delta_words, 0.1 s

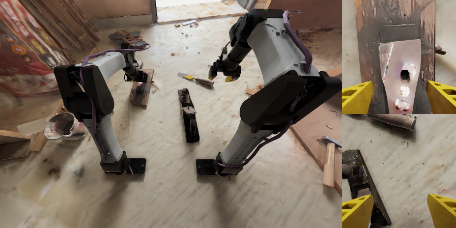R 251 387 362, 0 100 10, 99 1 -13, 69. L -210 508 463, 4 94 34, 99 -1 -11, 68. Camera 570, 0 92 39, 100 0 0

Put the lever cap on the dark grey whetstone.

R right 0 open 1 L left 1 down 3 near 4 tipnear 1 open 5
